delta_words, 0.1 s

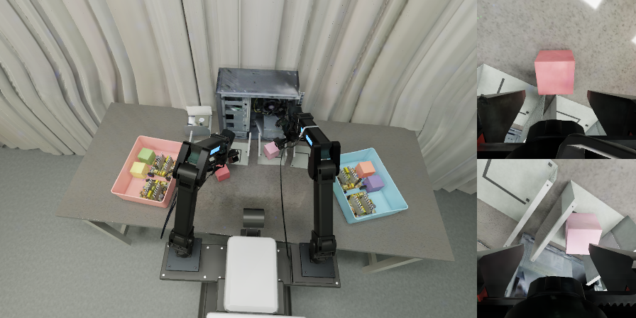R 233 1014 698, -9 97 23, -88 3 -48, 81. L -86 1039 587, -8 98 16, -92 0 -40, 80. Camera 1146, 0 86 51, 100 0 0

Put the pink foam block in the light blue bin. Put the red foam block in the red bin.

R left 56 down 6 away 19 ccw 11 open 1 L right 1 down 11 away 1 tipaway 1 ccw 1 open 2
